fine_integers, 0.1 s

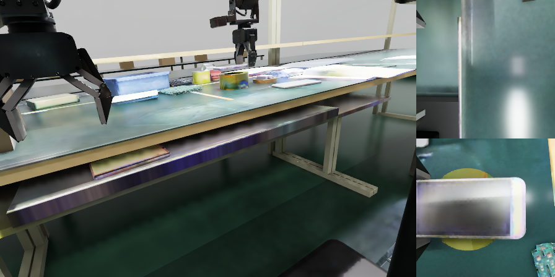R 447 -140 79, 0 0 -100, 100 -8 0, 67. L 108 447 44, 0 0 -100, 0 -100 0, 90. Camera -246 418 126, 82 -44 -35, -50 -86 -9
44690,-14028,7882,23088,21287,56,6709,10774,44683,4423,-31403,16,35,8972

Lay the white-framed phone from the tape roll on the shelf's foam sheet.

44805,-14021,8117,23087,21262,115,3195,10797,44686,4413,-31400,13,25,8968
